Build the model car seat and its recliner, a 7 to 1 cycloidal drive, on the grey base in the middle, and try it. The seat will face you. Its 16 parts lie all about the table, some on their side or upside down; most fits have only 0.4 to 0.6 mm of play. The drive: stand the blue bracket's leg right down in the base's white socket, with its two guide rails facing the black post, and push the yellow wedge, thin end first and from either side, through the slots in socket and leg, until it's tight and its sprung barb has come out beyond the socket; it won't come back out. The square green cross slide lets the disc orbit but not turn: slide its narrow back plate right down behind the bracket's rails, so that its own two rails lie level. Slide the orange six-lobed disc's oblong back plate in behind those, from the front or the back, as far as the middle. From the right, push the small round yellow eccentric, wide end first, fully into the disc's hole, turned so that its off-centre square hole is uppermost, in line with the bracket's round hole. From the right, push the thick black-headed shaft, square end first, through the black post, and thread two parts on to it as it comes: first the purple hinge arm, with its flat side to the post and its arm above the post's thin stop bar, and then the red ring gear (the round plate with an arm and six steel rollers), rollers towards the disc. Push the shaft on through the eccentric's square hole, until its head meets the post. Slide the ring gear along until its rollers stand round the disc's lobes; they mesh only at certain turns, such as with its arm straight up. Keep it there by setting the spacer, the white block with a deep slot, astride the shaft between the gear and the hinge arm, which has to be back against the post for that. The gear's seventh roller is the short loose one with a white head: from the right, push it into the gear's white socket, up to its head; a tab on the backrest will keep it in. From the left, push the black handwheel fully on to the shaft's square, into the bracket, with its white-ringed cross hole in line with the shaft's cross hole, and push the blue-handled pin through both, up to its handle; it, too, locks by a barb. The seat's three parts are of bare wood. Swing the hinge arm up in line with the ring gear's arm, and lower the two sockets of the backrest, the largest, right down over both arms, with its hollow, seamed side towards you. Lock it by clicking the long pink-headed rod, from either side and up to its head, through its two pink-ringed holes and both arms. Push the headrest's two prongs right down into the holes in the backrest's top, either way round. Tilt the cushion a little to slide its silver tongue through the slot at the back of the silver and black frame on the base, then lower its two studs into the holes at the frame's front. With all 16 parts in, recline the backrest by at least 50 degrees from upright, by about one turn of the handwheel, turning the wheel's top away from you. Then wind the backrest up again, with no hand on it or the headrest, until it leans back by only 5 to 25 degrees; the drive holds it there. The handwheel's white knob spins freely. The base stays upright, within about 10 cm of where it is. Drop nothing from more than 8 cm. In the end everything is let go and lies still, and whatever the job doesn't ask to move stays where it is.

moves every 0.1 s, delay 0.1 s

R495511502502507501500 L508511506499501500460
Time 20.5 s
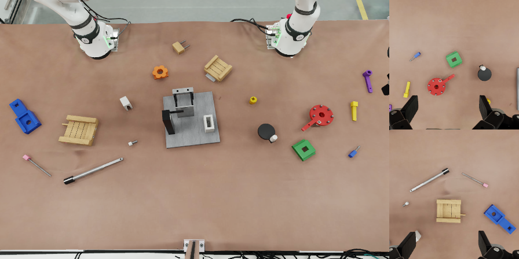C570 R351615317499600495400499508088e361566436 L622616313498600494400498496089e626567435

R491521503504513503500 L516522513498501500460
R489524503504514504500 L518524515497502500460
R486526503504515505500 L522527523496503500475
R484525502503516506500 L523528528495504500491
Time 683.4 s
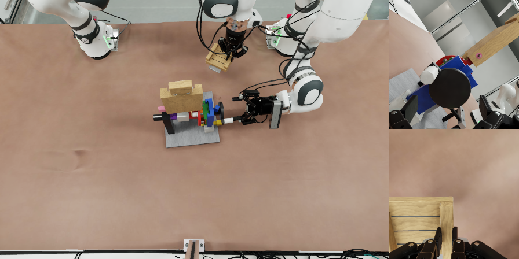C570 R538696408500600495588497453018e420604418 L532691342401501488493417555089e606586405

R448464480502479501490
R446476480502481501490
R445487479501482501490
R446492479501483500490
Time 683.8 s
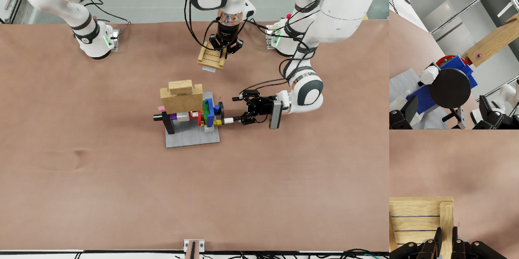C570 R528683400501600497596498472018e410594415 L532691342401501488493417555089e606586405

R447496479501483499490
R447498479501483499490
R447500479500483499490
R447501479500483499490
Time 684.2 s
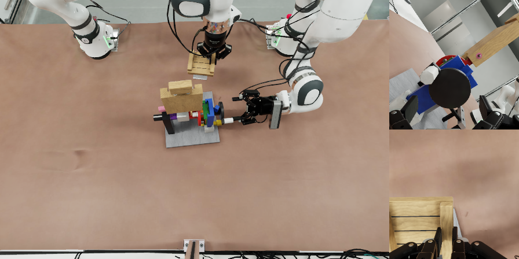C570 R516682390501600499599498489018e399588412 L532691342401501488493417555089e606586405

R448506480500483498490
R449511480499483498490
R450514481499484499490
R461511491499489499490
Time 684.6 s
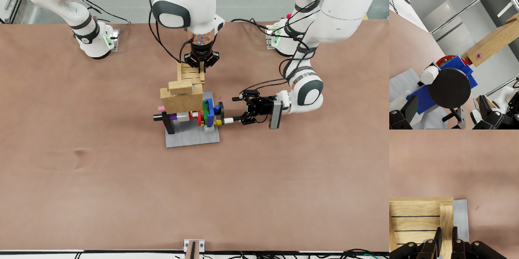C570 R504684381503600500600497506018e390585410 L532691342401501488493417555089e606586405

R471515495499491500490
R480518499499492499490
R484520499499492499490
R486520497499493499490
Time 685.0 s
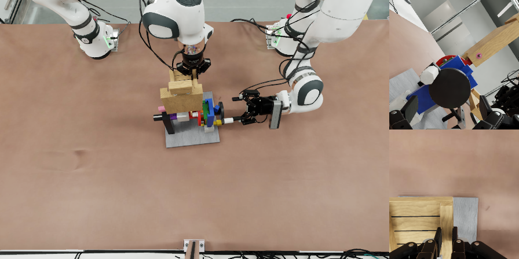C570 R498689378503600502599497515018e386584409 L532691342401501488493417555089e606586405

R487518495498494499490
R491516494498496499490
R493514495498497499490
R495513494498497499490
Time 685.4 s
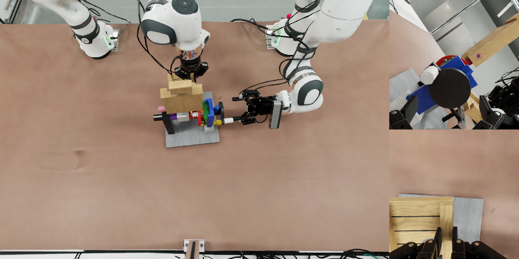C570 R496693376503600502598497519018e385584408 L532691342401501488493417555089e606586405

R497513494498497499490
R498514494498497499490
R500514494499497498490
R500511496499498498490
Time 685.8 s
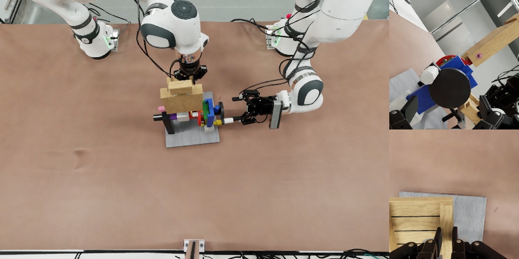C570 R495695375502600502598497519018e385585407 L532691342401501488493417555089e606586405

R501508497499498498490
R501505498498498499490
R501504498498497499490
R501503498498497499490
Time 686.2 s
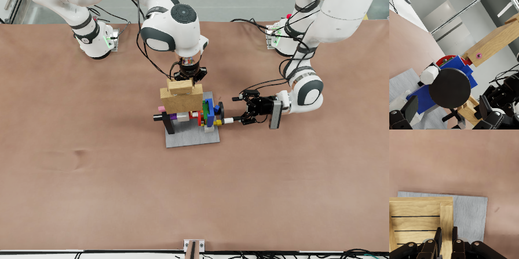C570 R495697374503600502598497519018e386586406 L532691342401501488493417555089e606586405

R500503498498498499490
R500503498
R499503499
R498503501
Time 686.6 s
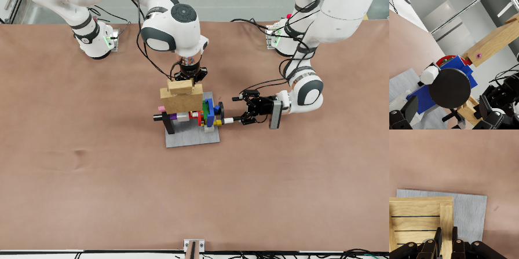C570 R495697373503600501598496520018e386586406 L532691342401501488493417555089e606586405

R498502502
R498501502
R498500501
hold
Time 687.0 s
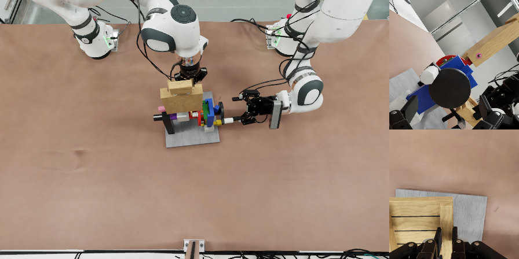C570 R495698374504600501598496521018e386586406 L532691342401501488493417555089e606586405

hold
R499499499
R499499499
R499499499
R499499499
R499499499
R499499499
R499499500
R499499499
R499499499
R499499498
R499500498
R500500498
R500500498
R500500498
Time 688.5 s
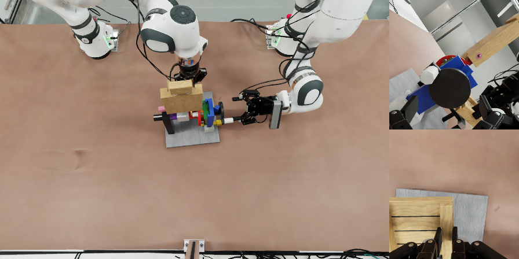C570 R495698373504600501598496521018e386586406 L532691342401501488493417555089e606586405

R501500498
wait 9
R501500499
R501500498
R501501498
R500501497
R499501498
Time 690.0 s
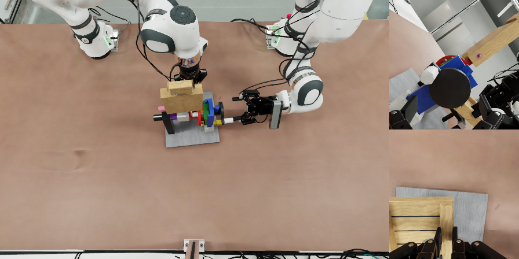C570 R495698372504600500598496520018e386586406 L532691342401501488493417555089e606586405

R498501498
R498501497
R498501496500501501490
R499501496500503501490
R500501495500504501490
R502501495500505501490
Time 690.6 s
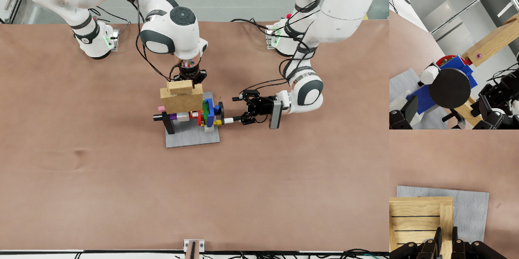C570 R495698371504600500598497520018e386586406 L532691342401501488493417555089e606586405

R503501495500506502490
R503501494501507502490
R504501494501507502490
R504501494501506502490
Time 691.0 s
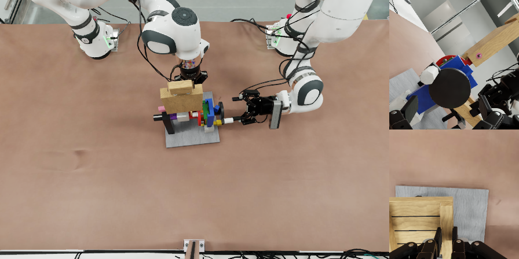C570 R495698370503600499599497516018e387586406 L532691342401501488493417555089e606586405

R504501493501505501490
R503500494501504501490
R502500496501503501490
R502500498502503501490
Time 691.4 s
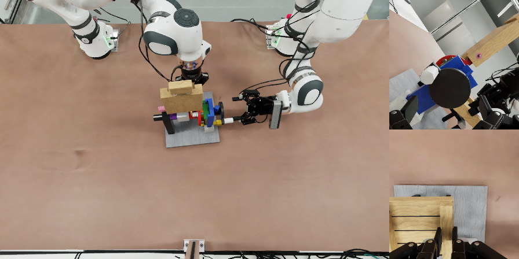C570 R496699369503600499599498513018e388587406 L532691342401501488493417555089e606586405

R502500499502503501490
R502500499501503501490
hold
hold
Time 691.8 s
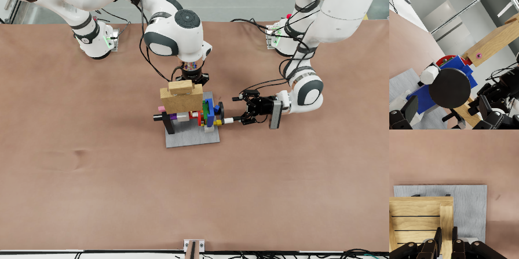C570 R496699368502600499599498511018e389588405 L532691342401501488493417555089e606586405

hold
hold
hold
hold
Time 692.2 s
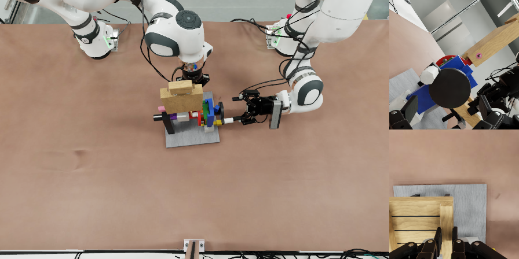C570 R497699368502600499599498510018e389589405 L532691342401501488493417555089e606586405

R500500502
R500500501
R500501500499499500490
R500501498
R500501497
R500501497498499500490
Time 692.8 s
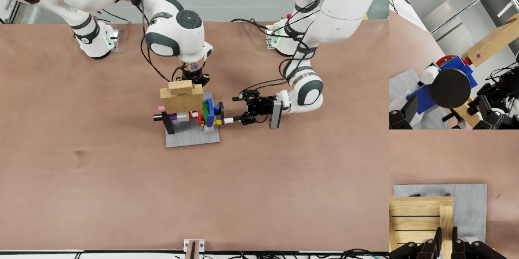C570 R497699368501600499599499511018e389589405 L532691342401501488493417555089e606586405

R500501497497499500490
R500501498497500500490
hold
hold
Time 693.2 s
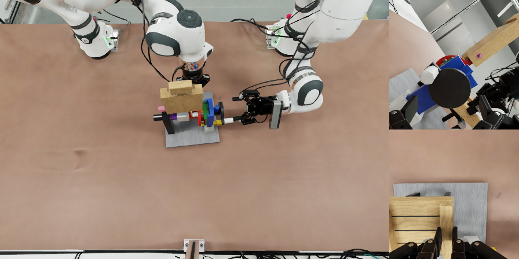C570 R497699367501600497599499511018e389589405 L532691342401501488493417555089e606586405

hold
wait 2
R499499499
R499500499
hold
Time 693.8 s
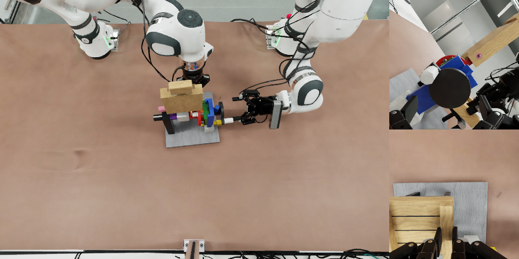C570 R497699367501600497599500511018e389589405 L532691342401501488493417555089e606586405

hold
hold
hold
hold
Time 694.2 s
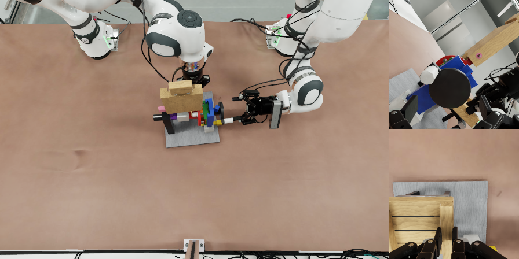C570 R497699367501600496599499511018e389589405 L532691342401501488493417555089e606586405

hold
hold
hold
hold
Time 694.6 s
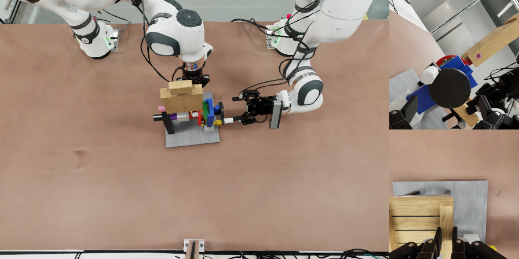C570 R497699367502600496599499511018e389588405 L532691342401501488493417555089e606586405

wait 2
R499500501
R499501501
R499502501
R499503501
R499504502
R499505502
R499506503
R499507503
R499507503
R499508503
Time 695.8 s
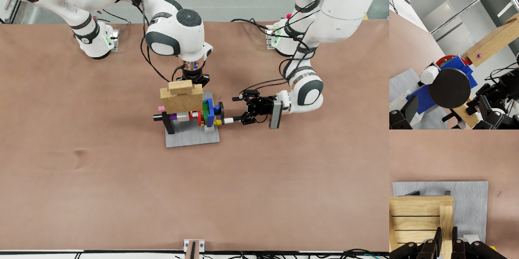C570 R497699367501600495599499511018e389588406 L532691342401501488493417555089e606586405

R499509503
R499510503
R499510503
R499510503
R499510503
R499510503
R499510503
R499509503
R499508503
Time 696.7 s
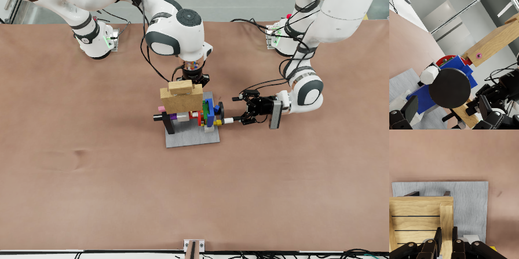C570 R497700367502600495599499511018e390588406 L532691342401501488493417555089e606586405

R499508503
R499508503
R499508503
R499508503
R499508503
R499508503
R499508503
R499508503
R499506501498500500490
R499503500496500500490
R499504501496500500490
R499503501496500500490
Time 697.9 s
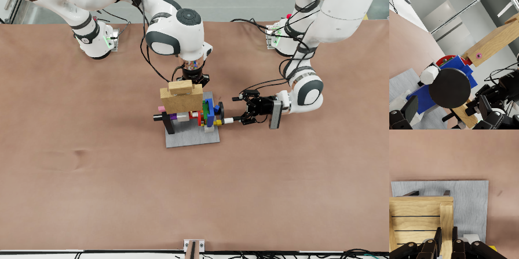C570 R497700367502600493599499511018e390588406 L532691342401501488493417555089e606586405

R499502501497500500490
R499501500497500500490
R499501500497500500490
R499501500496500500490
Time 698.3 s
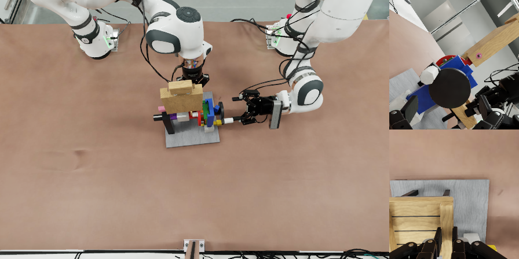C570 R497701368502599490599499511018e390587407 L532691342401501488493417555089e606586405

R499501500496500500490
R499501500496500499490
R499500500496500499490
R499500500496500500490
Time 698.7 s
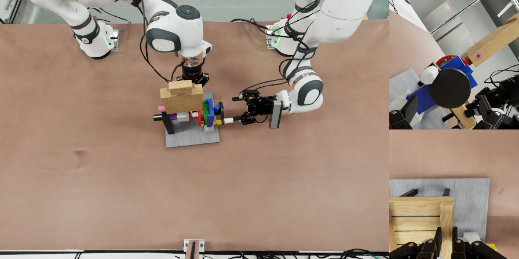C570 R497701368503599487599499511018e390586409 L532691342401501488493417555089e606586405

R499501500
R499502500
R499502499
R499502499
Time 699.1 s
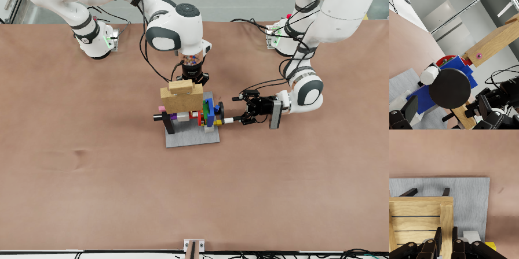C570 R497701368503599484599499511018e390585409 L532691342401501488493417555089e606586405

R499502499
R499502499
R499502499
R499502499
R499502500
R499502500
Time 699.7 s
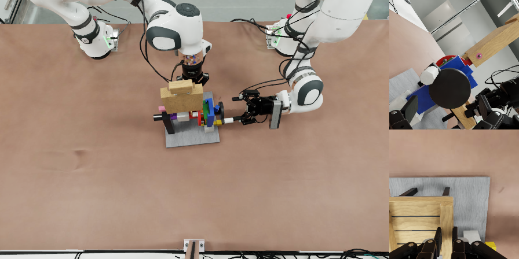C570 R497701368503599483599499511018e390585410 L532691342401501488493417555089e606586405

R499502500
R499502500
R499502500
R499502500
R499502500
R499498500500500500526
R499495501500500500526
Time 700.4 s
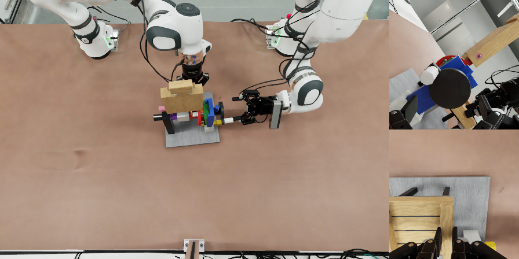C570 R497701368503599483599499511018e390585410 L532691342401501488493417555089e606586405

R499495501500500500530
R500494500500500500521
R501492498499500500507
R501491496
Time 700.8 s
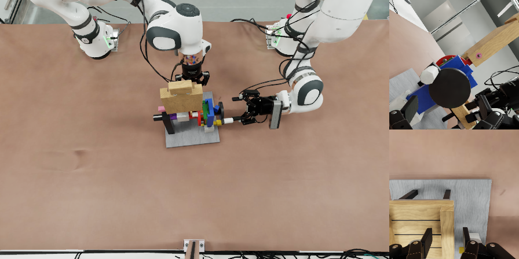C570 R496703369502599484599500512048e390585410 L532691342401501488493417555089e606586405

R501491496
R501491495
R501491496
R500492496
R500494497
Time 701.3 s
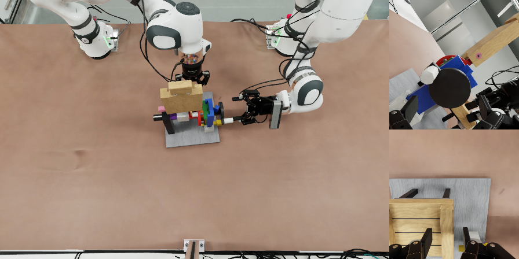C570 R497701369503598483599499512048e390585410 L532691342401501488493417555089e606586405

R500497498
R497487501502501500500
R494476503
R481470501503503500500
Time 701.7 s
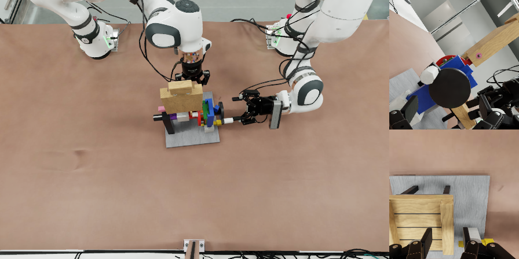C570 R497699368503598481599499512048e389583411 L532691342401501488493417555089e606586405

R469469499503505501500
R457472497503506501500
R463483501502504502500
R460487501502504502500
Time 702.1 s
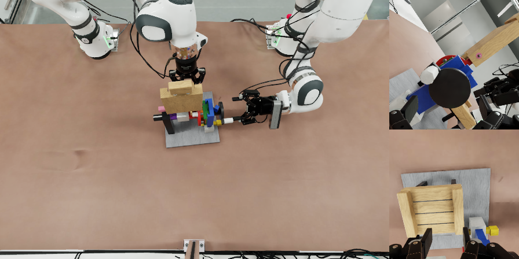C570 R491690364503598482600498505048e385579416 L532691342401501488493417555089e606586405

R459489502502504501500
R455487499502505500500
R465489499502503499500
R463488497501504499500
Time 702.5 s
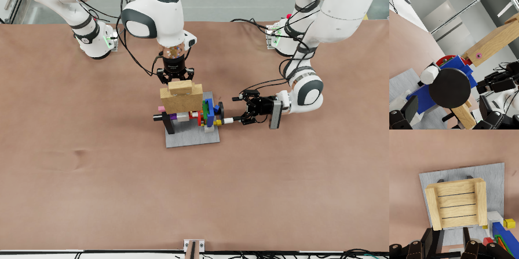C570 R479686362500599483600499499048e380573423 L532691342401501488493417555089e606586405

R462488497501504499500
R458486495501505499500
R467488496500504500500
R466487495499504500500
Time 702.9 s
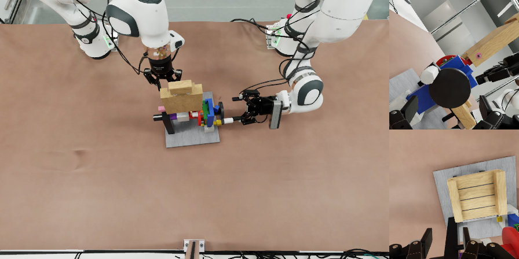C570 R468683359500599484600499493048e377569432 L532691342401501488493417555089e606586405

R465487496499504499500
R460485494499505499500
R468487494498504499500
R466485492497504500500 L502509500500500496460
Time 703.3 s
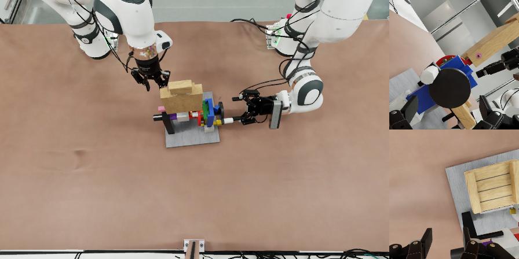C570 R458679357498599485599500487048e377566442 L532691342401501488493417555089e606586405

R465485492498504499500 L505519501501500492460
R460484490499505499500 L507528502501500488460
R468487492499504499500 L505524504501501489460
R467486493500504499500 L505527506502501488460
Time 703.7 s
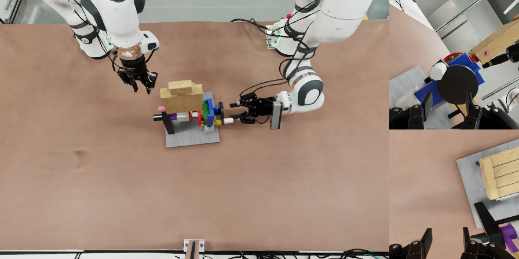C570 R447676353497599484598500480048e379565452 L533695341401506487488417555050e606586405

R466486495500504499500 L506532506502501485460
R461484495501505499500 L507537506503501483471
R470487498501503499500 L506528506503501487487
R470487499501503499500 L505528506503501487495
